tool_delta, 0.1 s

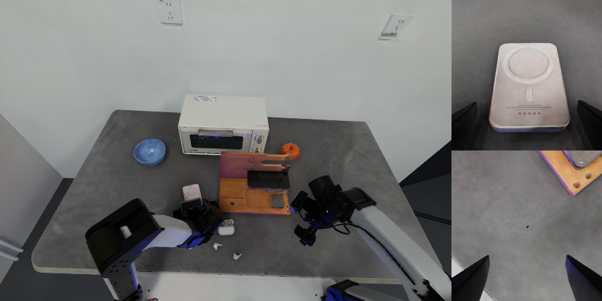R 273 695 263, -13 98 12, 66 -1 75, 64. L -97 796 385, -23 53 81, 96 0 28, 84. Camera 812, 2 77 64, 100 -3 0

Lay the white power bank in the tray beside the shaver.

R500500500500500500499 L500500500500500500497
